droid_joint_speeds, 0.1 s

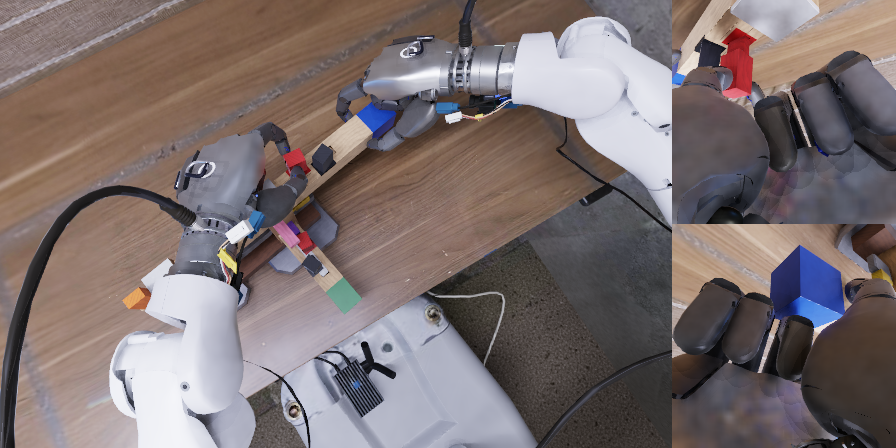R joints -38 -38 -8 -95 -25 19 49, 585 -170 190, -5 52 -86, -99 -11 -1, 34, tips -24 -142 236, -20 -182 236, -4 -138 138, 19 -142 130, 33 -145 124. L joints 30 27 35 -118 41 27 -41, 577 -54 256, 4 -50 -86, 100 -2 6, 16, tips -45 154 226, -44 176 227, -18 138 131, 4 142 127, 22 144 123. Camera 386 2 768, 18 -11 -98, -54 -84 0

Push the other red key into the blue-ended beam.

[0.00, 0.00, 0.00, 0.00, 0.00, 0.00, 0.00, 1.00, 0.000, 0.000, 0.000, 0.000, 0.000, 0.000, 0.000, 0.000, 0.000, 0.000, 0.000, 0.000, 0.000, 0.000, 0.000, 0.00, 0.01, 0.03, 0.01, 0.02, 0.01, -0.02, 1.00, 0.000, 0.000, 0.000, 0.000, 0.000, 0.000, 0.000, 0.000, 0.000, 0.000, 0.000, 0.000, 0.000, 0.000, 0.000]
